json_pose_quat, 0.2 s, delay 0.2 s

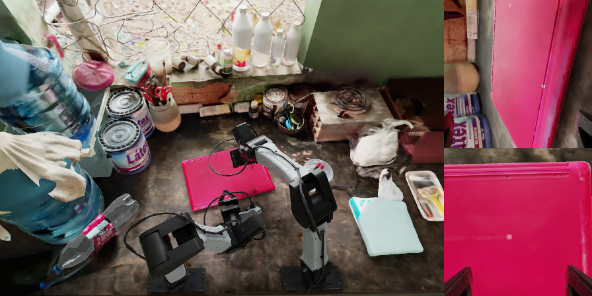R 431 -22 112, 42 9 -90, 24 -97 2, 70. L 256 43 81, 90 14 -40, -37 -21 -90, 96. Camera -115 49 984, 57 2 -82, -1 -100 -3
{"right": {"position": [0.431, -0.022, 0.112], "rotation": [0.019, -0.968, -0.119, -0.218], "gripper": 0.070}, "left": {"position": [0.256, 0.043, 0.081], "rotation": [0.385, -0.675, 0.497, -0.386], "gripper": 0.096}}

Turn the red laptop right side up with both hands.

{"right": {"position": [0.456, 0.028, 0.091], "rotation": [0.035, -0.961, -0.163, -0.219]}, "left": {"position": [0.252, 0.084, 0.084], "rotation": [0.464, -0.640, 0.501, -0.352]}}
